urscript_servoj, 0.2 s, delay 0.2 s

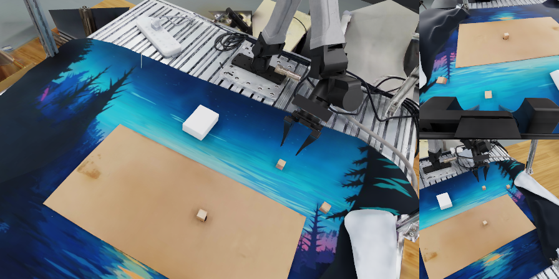R joints 47 99 55 -16 36 44, 305 222 54, 71 -9 -70, -13 -99 0, 44. Camera 855 199 680, -57 -23 -79, -49 86 10
servoj([0.8255, 1.7234, 0.9674, -0.2787, 0.6231, 0.7740])
rq_move(102)

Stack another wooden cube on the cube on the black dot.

servoj([0.7446, 1.7929, 0.9411, -0.0745, 0.5242, 0.5957])
rq_move(99)
